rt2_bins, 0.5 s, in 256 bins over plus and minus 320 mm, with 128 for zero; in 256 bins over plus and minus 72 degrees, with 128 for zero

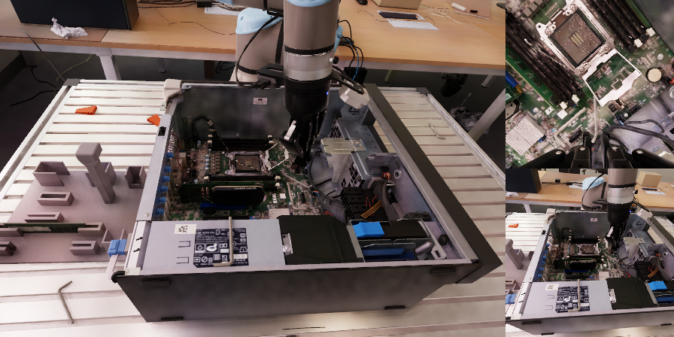R 375 65 98, 12 14 -98, -74 67 0, 14. Camera 767 -94 484, -68 10 -73, 7 99 7

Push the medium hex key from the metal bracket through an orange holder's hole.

0 128 128 126 128 127 130 217
